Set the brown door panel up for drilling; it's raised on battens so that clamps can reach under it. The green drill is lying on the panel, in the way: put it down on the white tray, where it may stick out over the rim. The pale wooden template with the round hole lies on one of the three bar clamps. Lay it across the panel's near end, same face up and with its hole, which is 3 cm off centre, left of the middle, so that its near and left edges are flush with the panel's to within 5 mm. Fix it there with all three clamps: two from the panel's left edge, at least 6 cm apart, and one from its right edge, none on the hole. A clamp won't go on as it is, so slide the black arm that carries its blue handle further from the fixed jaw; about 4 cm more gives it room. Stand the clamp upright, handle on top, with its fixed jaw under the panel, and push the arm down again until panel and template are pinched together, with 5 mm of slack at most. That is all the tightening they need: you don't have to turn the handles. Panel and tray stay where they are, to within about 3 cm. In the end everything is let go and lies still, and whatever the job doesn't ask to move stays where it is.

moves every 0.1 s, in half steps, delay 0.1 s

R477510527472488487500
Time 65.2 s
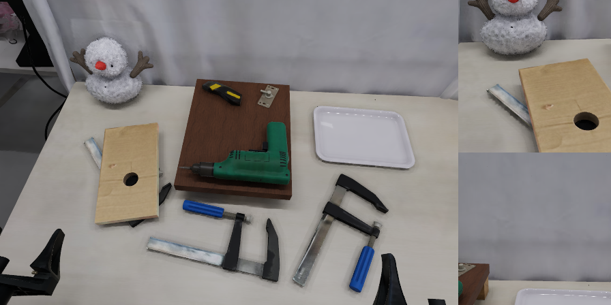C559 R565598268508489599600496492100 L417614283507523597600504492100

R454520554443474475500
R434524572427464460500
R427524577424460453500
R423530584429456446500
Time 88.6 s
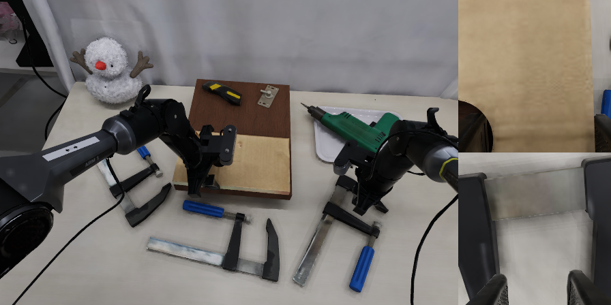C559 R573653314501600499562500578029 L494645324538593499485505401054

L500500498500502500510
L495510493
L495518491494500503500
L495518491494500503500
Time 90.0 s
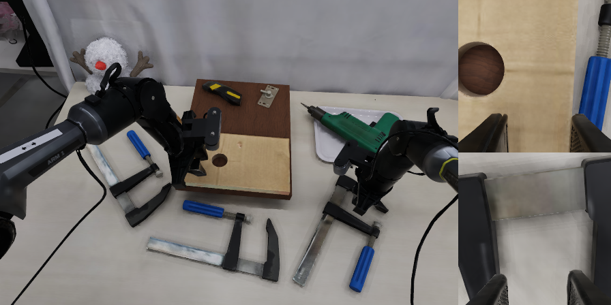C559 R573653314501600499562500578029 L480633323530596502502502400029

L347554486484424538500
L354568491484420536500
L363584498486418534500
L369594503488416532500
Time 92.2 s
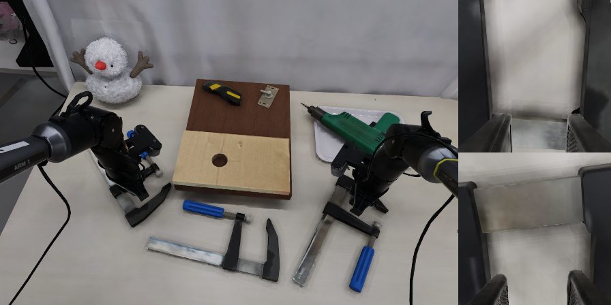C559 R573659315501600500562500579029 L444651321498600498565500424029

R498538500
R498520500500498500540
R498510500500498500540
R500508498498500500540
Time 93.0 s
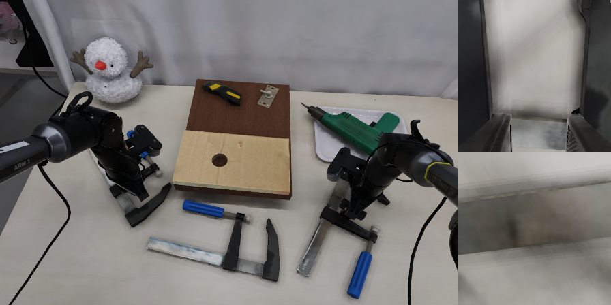C559 R573662316501600501561498579087 L444651321498600498565500424029

R499508494
R499508494
R497478492498496498463
R495450491498490498463
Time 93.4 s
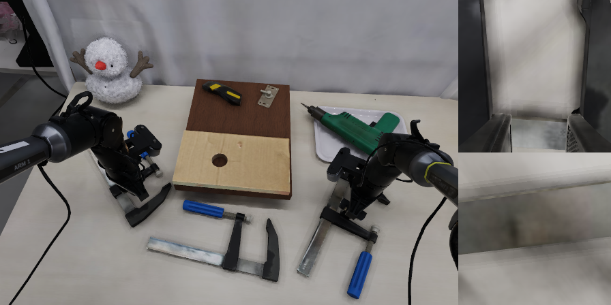C559 R573663315501600500561499579074 L444651321498600498565500424029

R478444482501452488476
R465446478508416479495
R452462471511380471500
R448476468510364469500
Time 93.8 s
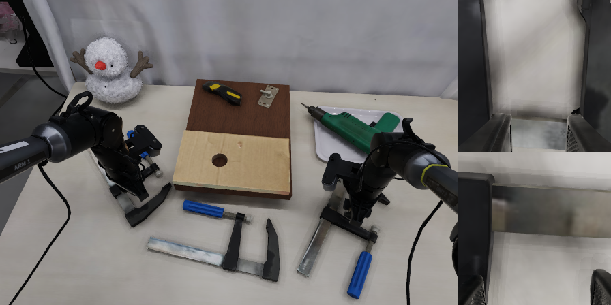C559 R568657308509600499529498596051 L444651321498600498565500424029

R446480472512354468500
R445478474512350468500
R443478475512348468500
R439480475510348469500
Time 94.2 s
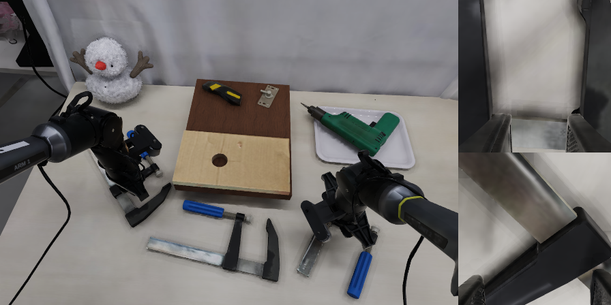C559 R559657300520597514448499585051 L444651321498600498565500424029

R458482489510398481500
R476482505509446491500
R491482513508482499500
R496482515508492501500
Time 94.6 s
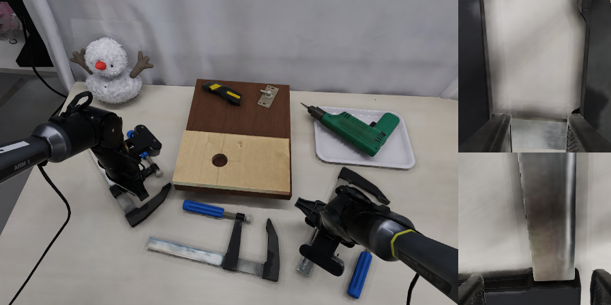C559 R555656297519595523417503556051 L444651321498600498565500424029

R495482513508494501500
R495482513508496501500
R497488508506496501500
R496492504
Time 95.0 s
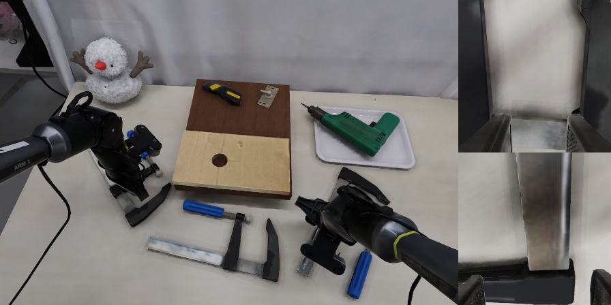C559 R555655298519595525416502555051 L444651321498600498565500424029

R498496502
hold
hold
hold
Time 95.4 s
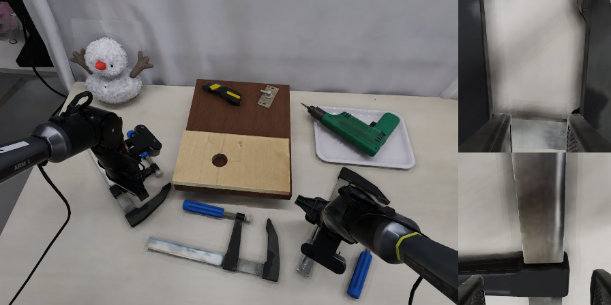C559 R555654299518595526416501554051 L444651321498600498565500424029

R500524500500498500500
R500546502500496500500
R500556502
R500554500
R502542500
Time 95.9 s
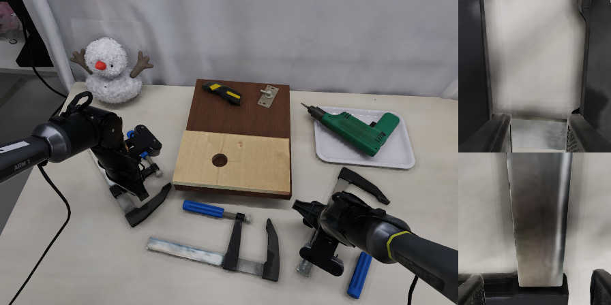C559 R554661299517595527414501551051 L444651321498600498565500424029

R502534500
R502522498498502500460
R502514498498502500460
R504510498498502500464
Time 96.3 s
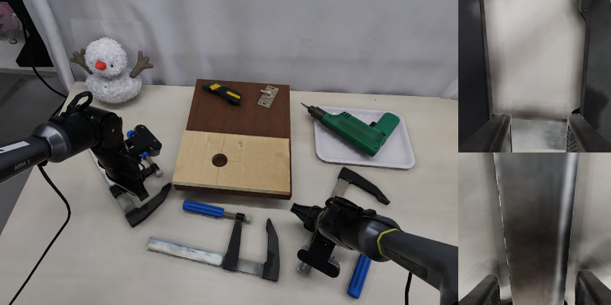C559 R554664299517594528414501551026 L444651321498600498565500424029

R504510498498504500475
R502508498498504500475
R502508498498502500475
R502490502494522503490
R505470505489542507490
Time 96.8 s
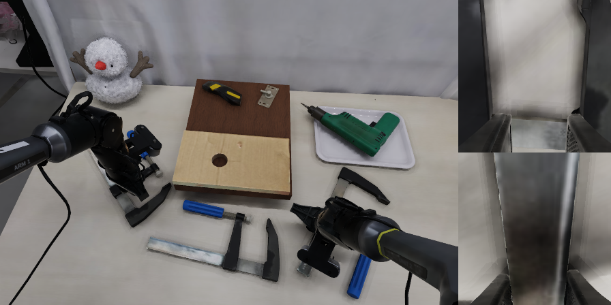C559 R554664299517595527415501552026 L444651321498600498565500424029

R503450512484558518490
R507436509481568524490
R514448500484550516490
R514464496489528507490
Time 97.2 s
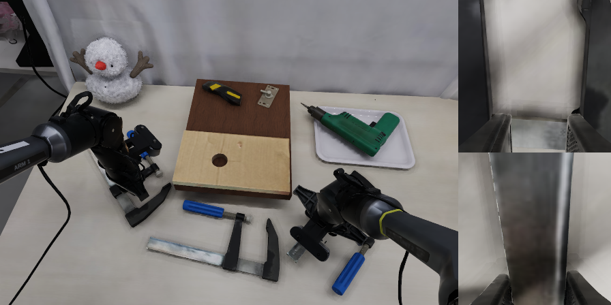C559 R553659302513598515435498576026 L444651321498600498565500424029

R509476495494510503490
R508478499
R506480499
R508480499
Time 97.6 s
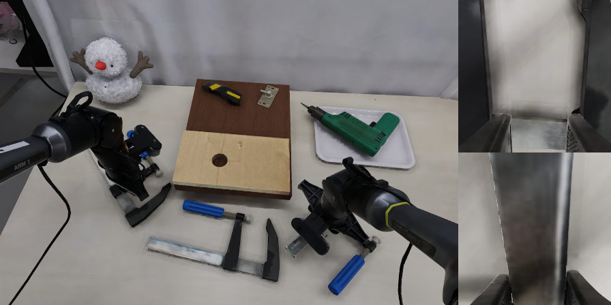C559 R553658302513598512437498577026 L444651321498600498565500424029

R506482499
R504484500
R502488504
R501492506
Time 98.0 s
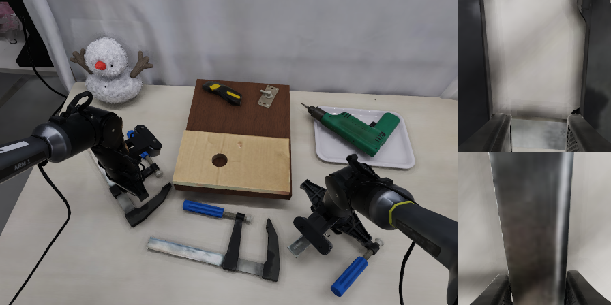C559 R554657300513599510438500579026 L444651321498600498565500424029

R499494508
R499496508
R499496506
R499496506
R499498506
R499498506
R498498504
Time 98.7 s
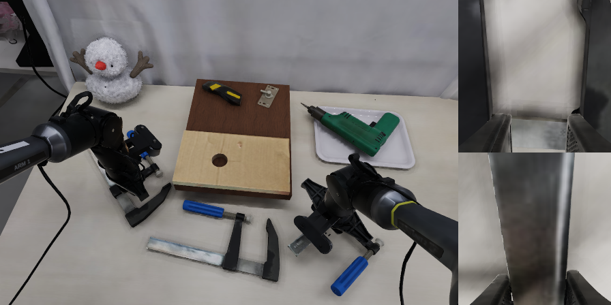C559 R554656301513599510439500579026 L444651321498600498565500424029

hold
hold
R498476514493524513490
R495454525483548528490
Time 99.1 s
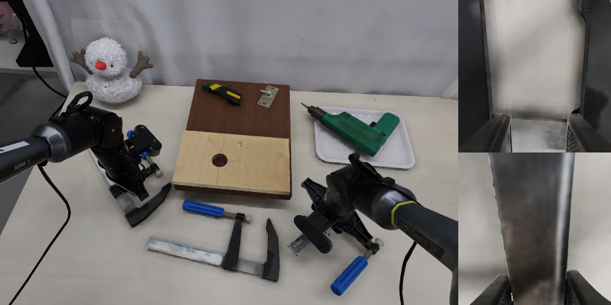C559 R554655302512599510441499581026 L444651321498600498565500424029

R494434531481566543490
R489430525480572551490
R486436520482574554490
R484440520487576556490
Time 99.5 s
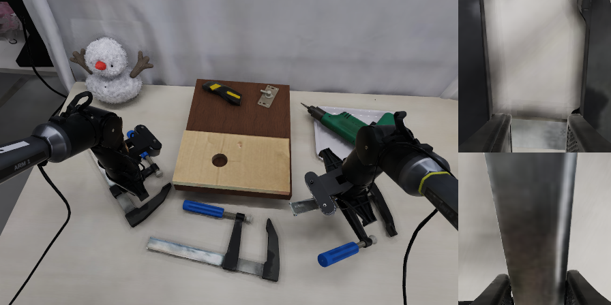C559 R555642310491599505475493597026 L444651321498600498565500424029

R483440524493576559490
R483440526495576561490
R484434532500574566490
R482428536504572570490
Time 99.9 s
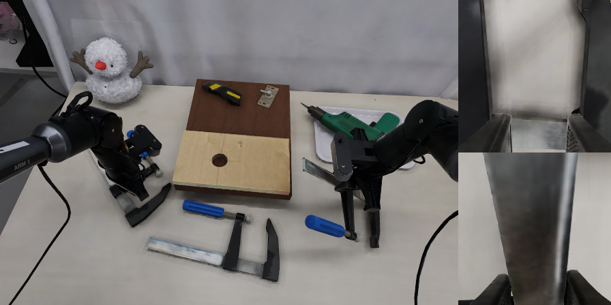C559 R556633316467593514518491598026 L444651321498600498565500424029

R483422542510570571490
R485418546517570573490
R496408551524574564490
R509396557529580557490
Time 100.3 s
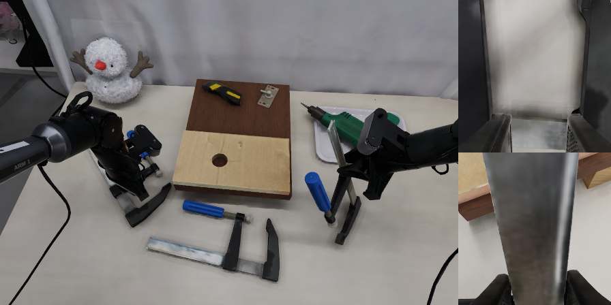C559 R557625321449580532550497586026 L444651321498600498565500424029

R522390554533586538490
R530390549535592524490
R535408536534592512490
R531428526533590506490
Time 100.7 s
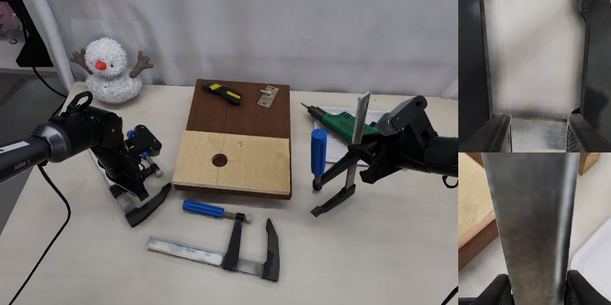C559 R562613326466566567585492551026 L444651321498600498565500424029

R526450517533582504490
R525462511536576502490
R523472507542566501490
R523474507548560498490
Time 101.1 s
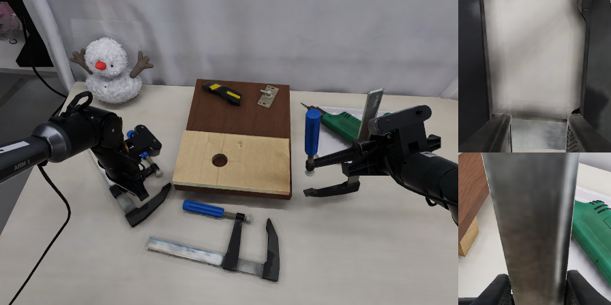C559 R563615326496560580598485516026 L444651321498600498565500424029

R521474510550548498490
R517472510552538498490
R514476518546524499490
R513482523540516499490
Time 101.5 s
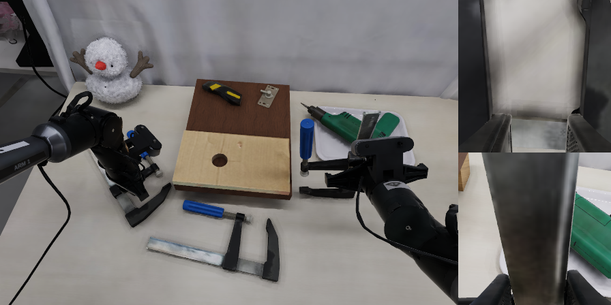C559 R563622323512549586598482496026 L444651321498600498565500424029

R513472525532512500490
R512470519524510501490
R510470515518508500490
R510472513518508500490
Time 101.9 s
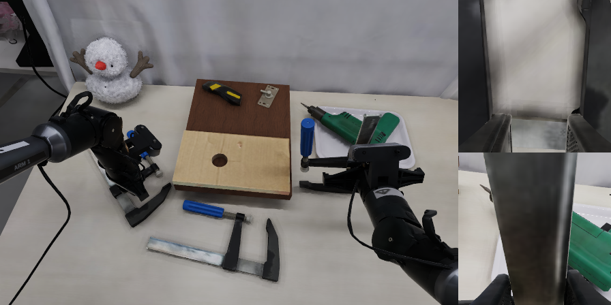C559 R564621324514544589598482493026 L444651321498600498565500424029

R510472513518508500490
R510470513518508500490
R510472513516506500490
R509472511514506500490
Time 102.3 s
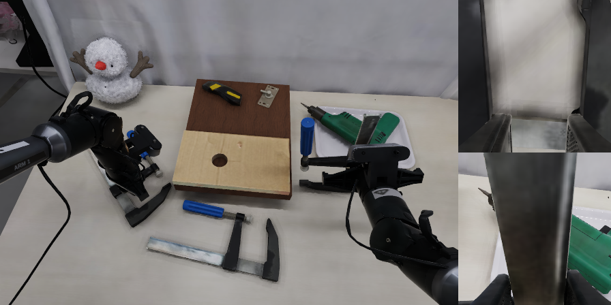C559 R564621325516542590598483491026 L444651321498600498565500424029

R509474509512504501490
R507474507510502499490
R505476505508502499490
R503478506508500497490
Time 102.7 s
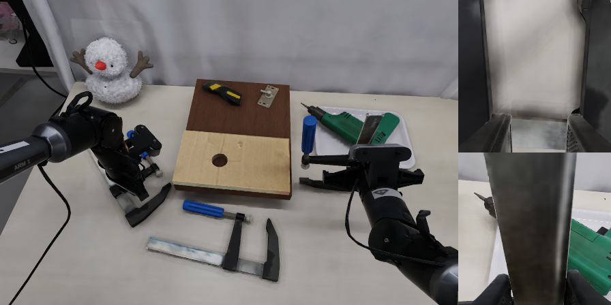C559 R565621325516541590598484489026 L444651321498600498565500424029

R503478506508500497490
R503480506506500497490
R500484504
R498488502
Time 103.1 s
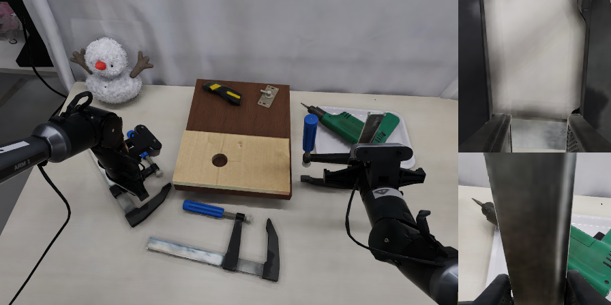C559 R565620326517539590598483489026 L444651321498600498565500424029

R498490502
R498492502
R500496502
hold
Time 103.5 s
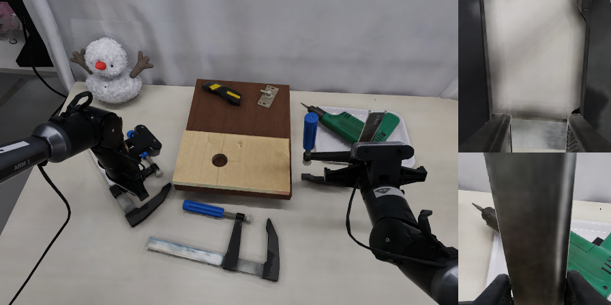C559 R565619326517538591598483489026 L444651321498600498565500424029

hold
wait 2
R482506500496498502490
R464510498492496503490
R448510500491496505490
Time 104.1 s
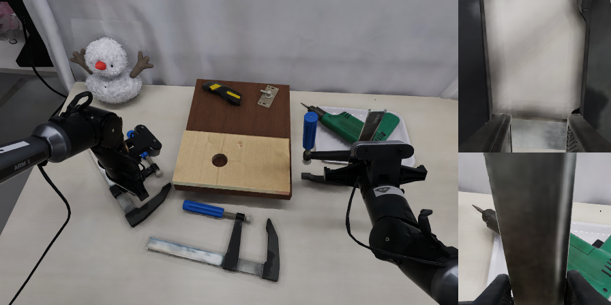C559 R564619326517538591598482489026 L444651321498600498565500424029

R440512501491496507490
R438512501493498507490
R438512503495500509490
R448514504497502508490
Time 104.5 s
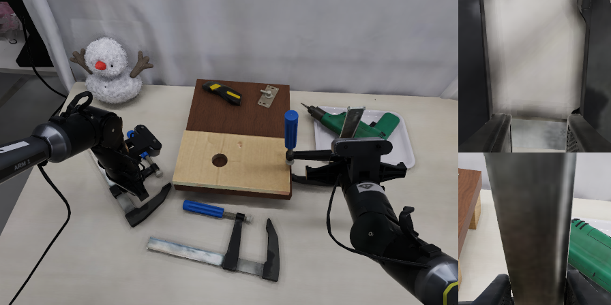C559 R553618327513541591599486493026 L444651321498600498565500424029

R458516505497502510490
R485520506495502513490
R505522505496502517490
R519528504494502521490
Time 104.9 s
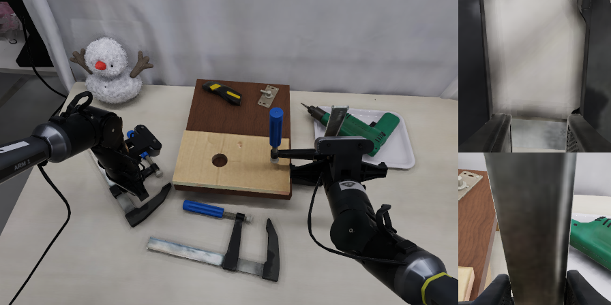C559 R548619327511541591599491492026 L444651321498600498565500424029

R523532503490500521490
R516530500492500515490
R508526497491500509490
R501522494493500505490
